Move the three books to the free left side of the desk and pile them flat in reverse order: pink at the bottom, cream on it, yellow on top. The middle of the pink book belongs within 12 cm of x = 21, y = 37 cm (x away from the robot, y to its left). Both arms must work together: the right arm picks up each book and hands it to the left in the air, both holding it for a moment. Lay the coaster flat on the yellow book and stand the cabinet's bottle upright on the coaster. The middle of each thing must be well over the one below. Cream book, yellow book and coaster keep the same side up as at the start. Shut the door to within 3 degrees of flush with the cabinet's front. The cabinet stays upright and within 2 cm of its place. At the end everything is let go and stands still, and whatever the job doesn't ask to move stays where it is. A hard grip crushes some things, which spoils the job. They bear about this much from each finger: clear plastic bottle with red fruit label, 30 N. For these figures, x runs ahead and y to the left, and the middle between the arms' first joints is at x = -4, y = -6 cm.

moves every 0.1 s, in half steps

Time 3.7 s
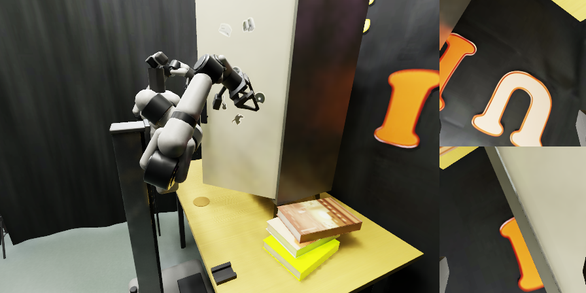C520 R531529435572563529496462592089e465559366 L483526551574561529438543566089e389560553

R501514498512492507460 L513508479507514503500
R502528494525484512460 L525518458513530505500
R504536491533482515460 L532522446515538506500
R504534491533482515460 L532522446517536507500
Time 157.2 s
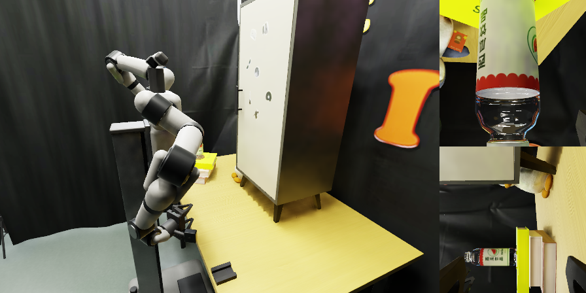C520 R473636428559499581500600500066e474556365 L451597567561571536451499587089e377494522

hold
hold
hold
hold
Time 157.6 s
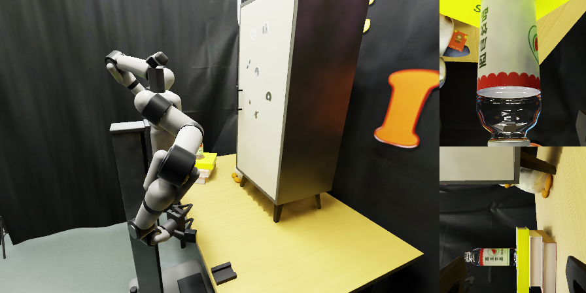C520 R473636428559499581500600500066e474556365 L451597567561570536451499587089e377494522

hold
hold
hold
hold
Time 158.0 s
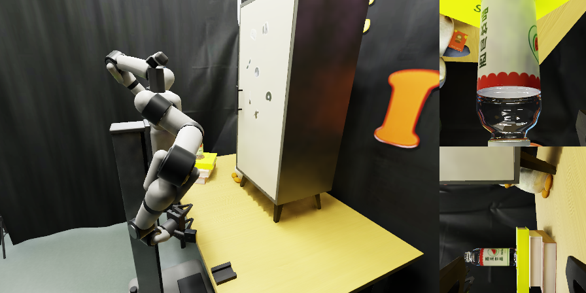C520 R473636428559499581500600500066e474556365 L451597567561570536451499587089e377494522

hold
hold
hold
hold
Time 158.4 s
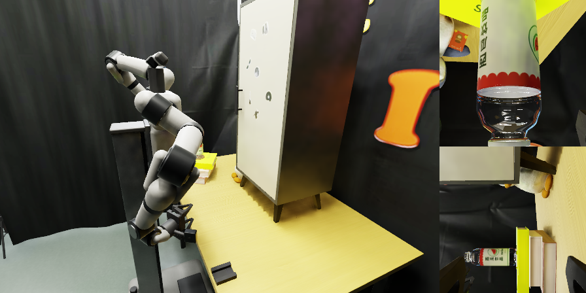C520 R473636428559499581500600500066e474556365 L451597567561570536451499587089e377494522

done
